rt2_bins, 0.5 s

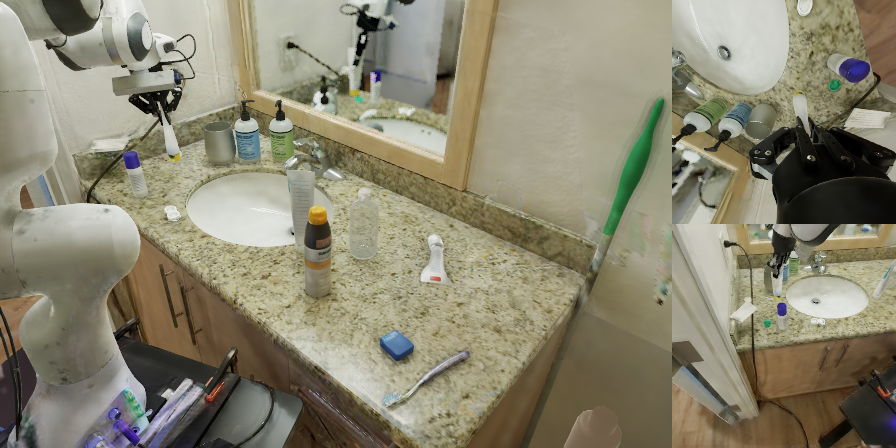R 633 308 176, 26 6 -96, -49 87 -8, 14. Camera -312 -538 650, 77 30 -56, 36 -93 0

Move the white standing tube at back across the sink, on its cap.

0 130 161 113 128 127 131 253
